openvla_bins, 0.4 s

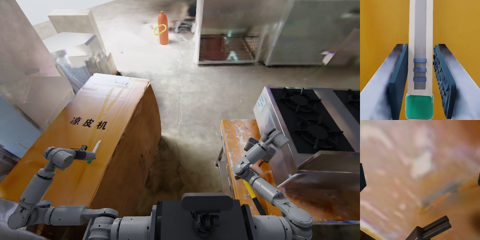R 493 274 1124, 2 67 74, 77 46 -44, 94. L -554 223 1034, 5 24 97, 99 9 -7, 20. Camera 1106, 0 -63 -78

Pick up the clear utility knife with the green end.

128 128 128 128 128 128 255 128 122 129 124 126 131 0
